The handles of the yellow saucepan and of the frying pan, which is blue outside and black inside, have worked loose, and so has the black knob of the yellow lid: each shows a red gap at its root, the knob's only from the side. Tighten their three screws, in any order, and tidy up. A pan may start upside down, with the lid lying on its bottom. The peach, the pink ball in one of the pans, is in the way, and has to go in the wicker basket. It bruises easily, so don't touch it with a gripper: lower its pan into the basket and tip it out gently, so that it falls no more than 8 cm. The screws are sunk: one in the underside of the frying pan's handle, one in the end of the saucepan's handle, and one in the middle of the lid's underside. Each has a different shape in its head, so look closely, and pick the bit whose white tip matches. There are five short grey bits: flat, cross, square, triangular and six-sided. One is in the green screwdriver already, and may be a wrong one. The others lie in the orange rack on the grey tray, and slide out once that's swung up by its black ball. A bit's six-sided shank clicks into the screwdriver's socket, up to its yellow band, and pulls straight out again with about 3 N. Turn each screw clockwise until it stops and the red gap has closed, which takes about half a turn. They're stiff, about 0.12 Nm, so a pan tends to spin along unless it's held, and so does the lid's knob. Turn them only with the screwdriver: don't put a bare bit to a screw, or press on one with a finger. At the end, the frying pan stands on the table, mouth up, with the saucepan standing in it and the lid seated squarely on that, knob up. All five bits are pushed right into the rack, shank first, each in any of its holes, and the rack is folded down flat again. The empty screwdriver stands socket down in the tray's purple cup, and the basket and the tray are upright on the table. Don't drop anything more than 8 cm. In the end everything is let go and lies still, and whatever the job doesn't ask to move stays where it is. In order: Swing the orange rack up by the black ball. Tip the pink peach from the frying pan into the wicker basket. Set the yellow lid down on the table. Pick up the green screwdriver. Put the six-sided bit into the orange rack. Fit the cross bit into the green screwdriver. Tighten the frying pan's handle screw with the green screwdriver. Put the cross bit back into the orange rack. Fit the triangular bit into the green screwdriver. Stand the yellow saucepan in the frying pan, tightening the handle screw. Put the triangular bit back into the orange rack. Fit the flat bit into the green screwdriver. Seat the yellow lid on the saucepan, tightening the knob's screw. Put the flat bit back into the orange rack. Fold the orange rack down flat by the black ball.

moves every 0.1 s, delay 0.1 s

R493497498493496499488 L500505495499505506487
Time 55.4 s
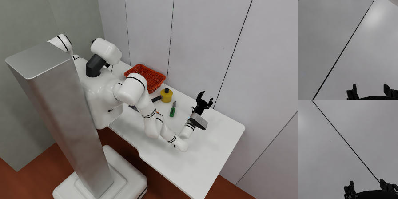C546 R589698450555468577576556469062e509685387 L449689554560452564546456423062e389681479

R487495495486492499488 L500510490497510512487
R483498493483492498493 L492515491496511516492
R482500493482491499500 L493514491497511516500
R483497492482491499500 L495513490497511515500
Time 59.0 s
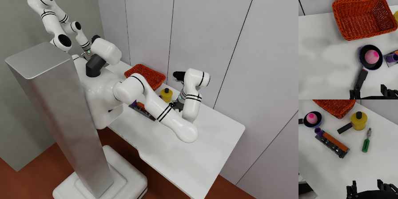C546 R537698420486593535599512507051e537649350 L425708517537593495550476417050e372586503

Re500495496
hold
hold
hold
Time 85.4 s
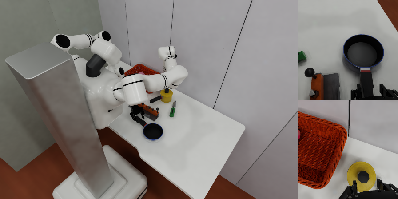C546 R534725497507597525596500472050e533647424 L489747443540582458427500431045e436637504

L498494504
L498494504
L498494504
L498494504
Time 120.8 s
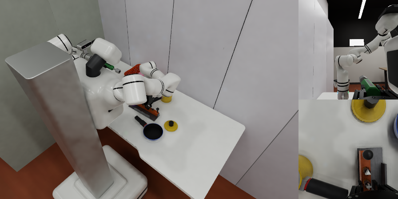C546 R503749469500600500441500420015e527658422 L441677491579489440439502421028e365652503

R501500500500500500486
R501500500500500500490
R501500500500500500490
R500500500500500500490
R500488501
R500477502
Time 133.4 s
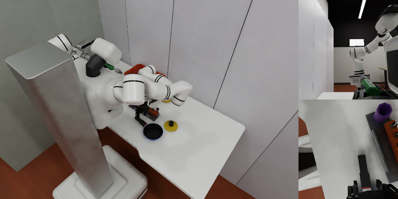C546 R492738440490599498578510561046e538657407 L441677491579489440439502421028e365651504

R502505498501496496500
R502506498501496495500
R502505499502496495500
R502505499502495495500
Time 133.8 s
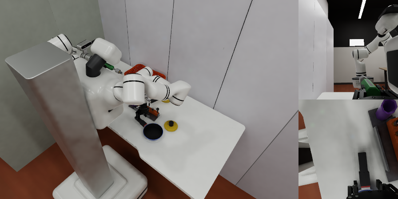C546 R493740439497600499575503566046e537658408 L441677491579489440439502421028e365651504

R501505499502496496500
R500502500501498498500
hold
hold
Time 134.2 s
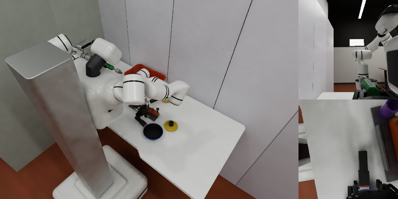C546 R493741439499600500574501568046e536659409 L441677491579489440439502421028e365651504

hold
R501515501
R502530500500499500500
R502528498
R500522499
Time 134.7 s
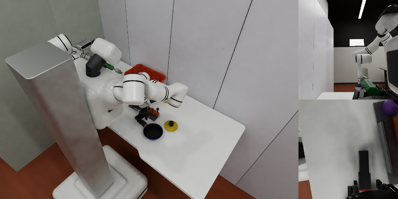C546 R494749439500600500573501569046e535662407 L441677491579489440439502421028e366651504

R499522500501500500500
R499514499500499500460
R499504500500500500460
R499500501500500500468
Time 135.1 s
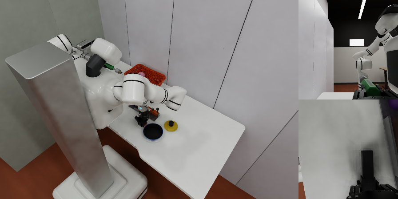C546 R494755439500600500572500569028e534664405 L441677491579489440439502421028e366651504

R499500501500500500473
R499500501500500500473
R500500500500500500473
R500477500
R500455500
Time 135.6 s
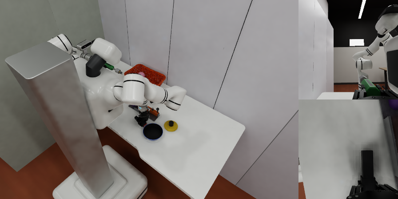C546 R493749439499600500573501569028e534663406 L441677491579489440439502421028e366651504

R503469502e504493503
R505492500e500501498
R500501497
hold
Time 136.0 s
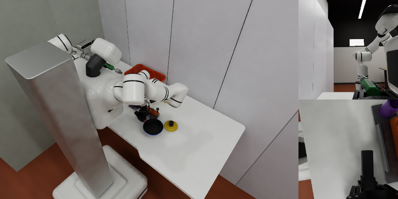C546 R494744439500600500572500569028e535661407 L441677491579489440439502421028e366651504

hold
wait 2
R494491506504501507490 L500500500505500497490
R487483512509502514490 L500500500510500493490
R489480514510503516490 L502499499509500493490
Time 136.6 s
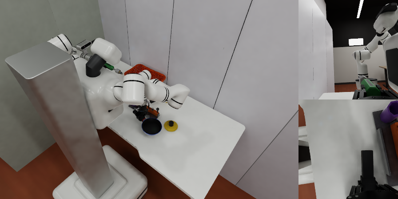C546 R490740442490599507572503569028e537661402 L441677491578489439440511421028e366651504

R489481511509503516490 L504499497506501495490
R489481513509503516490 L507499495503500497490
R488481511509503516490 L510499494
R489479512509503516490 L505500497
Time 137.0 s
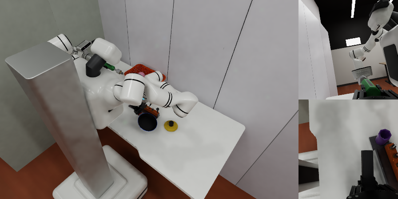C546 R484732448467592521572510568028e541659388 L443677489577489438440518422028e366651504

R489479512509503516490
R491478512509504516490e493507467
R491477511509504517490e490508469
R490475510509503517490
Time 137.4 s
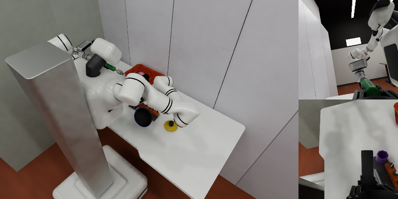C546 R479720454445575536570518569028e540661374 L443677489578489438440518422028e365651504

R492473510509503517490
R494471510509504517490
R495470510509504517490
R496467510509503518490
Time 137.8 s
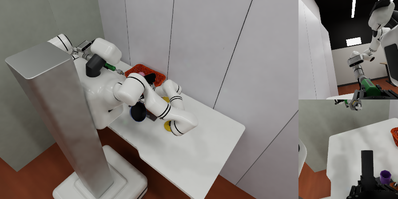C546 R476708458431554548567524570028e535664366 L443677489578489438440518422028e365651504

R497465509509503518490
R497464508509503517490
R498463507509502517490
R499466507509502516490
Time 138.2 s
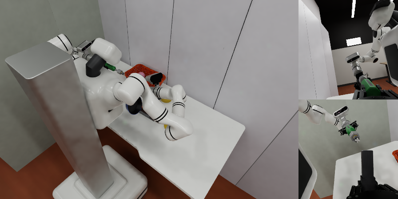C546 R475695461423533555563529572028e530668364 L443677489578489438440518422028e365651504

R499471507508502514490e485514503
R499476506506501511490
R499485504503501507490
R499488503503501505490
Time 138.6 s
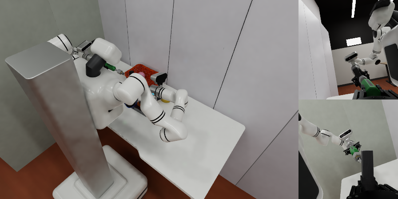C546 R475686463420516558560533573028e526672365 L443677489578489438440518422028e365651504

R500488503504501506490
R501487503504501506490
R501489502502501505490
R500490502502500504490
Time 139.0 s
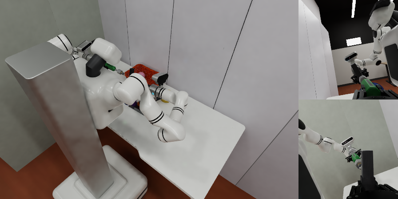C546 R475682464420508559558534574028e524674365 L443677489578489438440518422028e365651504

R500492502502500503490
R501491503503501503490
R501491503503501504490
R501493502502501503490
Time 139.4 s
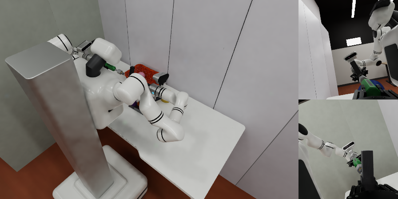C546 R475679464420503560557534575028e523674366 L443677489578489438440518422028e365651504

R501496501
R501497501
R500498501
R500498501
R500498501
R500498500
hold
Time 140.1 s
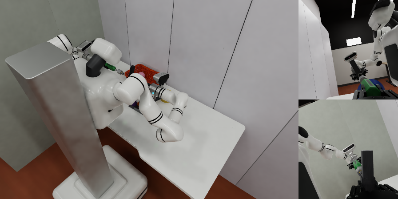C546 R475678464420502560557534575028e523675366 L443677489578489438440518422028e365651504

hold
hold
L508500492
L514500486501500499490
L511500489
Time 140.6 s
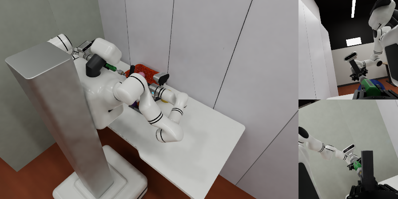C546 R475678464420502560557534575028e523675366 L447676486578488438440519422028e364651503

L509501492
L509501493
L508500493
L506500494
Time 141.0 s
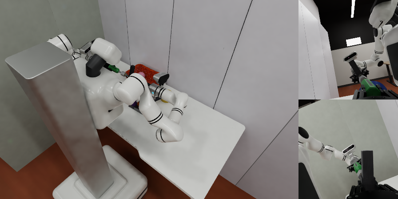C546 R475678464420502560557534575028e523675366 L450676483578489438441519422028e363651502

L505501495
L505501496
L504501496
L504501496
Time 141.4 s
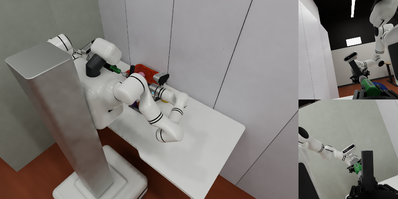C546 R475678464420502560557534575028e523675366 L452676482578489438441519422028e363651502

L505501496
L503501497
L501500497
L501500497
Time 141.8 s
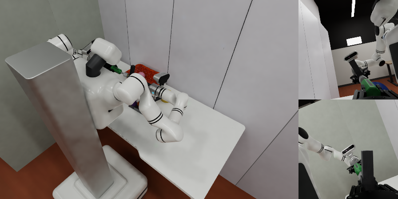C546 R475678465421502561557534574028e523675365 L453676481578489439441519422028e363651502

L501500497
L501500497
L501500497
L501500497
L501500497
L501500497
L501500497
L501500497
L501500497
L501500497
L501500497
L497500499
L494500501
L493501502
L495501501
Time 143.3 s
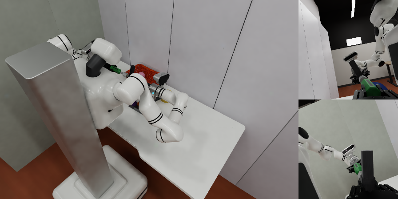C546 R475678464420502560557534575028e523675365 L452676482578489438441519422028e363651502

L498501500
hold
L502501498
L504500496
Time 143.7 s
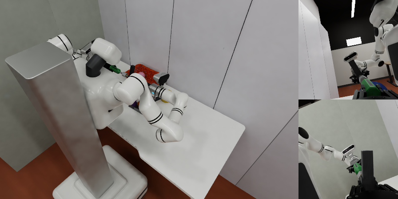C546 R475678464420502560557534575028e523675366 L452676482578489438441519422028e363651502

L505500495
L504501495
L502501496
L501500496
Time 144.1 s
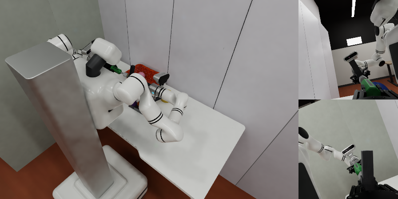C546 R475678465420502561557534575028e523675366 L453676481578489439441519421028e363651502

L501500496
L501500496
L501500496
L501500496
L501500496
L501500496
L501500496
L501500496
L501500496
L501500496
L501500496
L500500496516501489490
L500501496531501477490
L500501496534502474490
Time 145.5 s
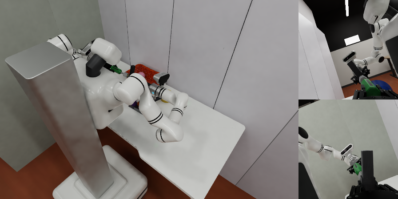C546 R475678465420502561558534574028e523675366 L453676481577491437447547429028e363652502

L500501496533501475490
L500501496533501475490
L500502496533501475490
L501502496534501474490
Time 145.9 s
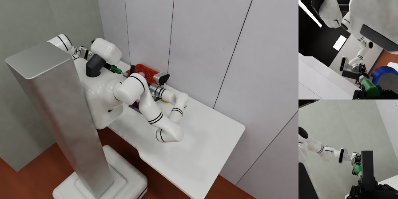C546 R475678465420502561558534574028e523675366 L453677481574496433475591467028e364653501

L501502496534501474490
L501501496533501475490
L501501497533501475490
L501501497533500474490
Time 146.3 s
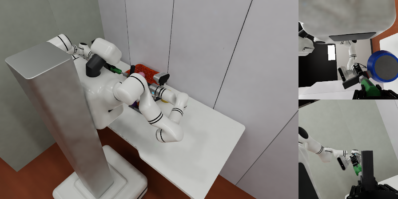C546 R475678465420502561558534574028e523675366 L453677481573503432513597519028e362655499

L501501497533500474490
L501501497533500475490
L501500497534501475490
L501500497534501474490
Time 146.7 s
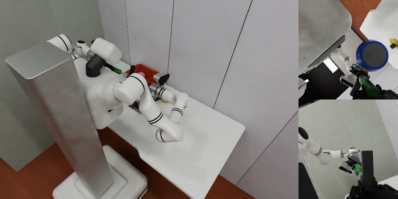C546 R475678465420502561558534575028e523675366 L453678481576510436546563563028e359657494

L501501497533500474490
L501500497532500474490
L501500497533501474490
L501500497524501481490
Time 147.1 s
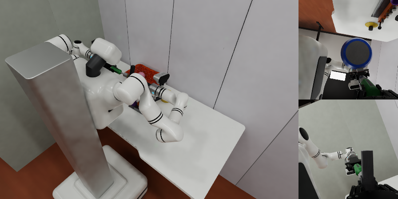C546 R475678465420502561557534575028e523675366 L453678481580511441559501581028e357661488

L501499496515501488490
L501499496514501489490
L501499496514501488490
L501499496507501493490
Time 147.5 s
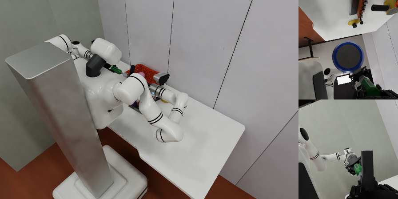C546 R475678465420502560558533575028e523675366 L453678481582511444557473578028e358664485

L501499496
L501499496
L501499496
L501499496
L501499496
L501499496
L501499496
L501499496
L501499496
L501499496
L501499496
L501499496
L500499496495501503490
L500499496489501507490
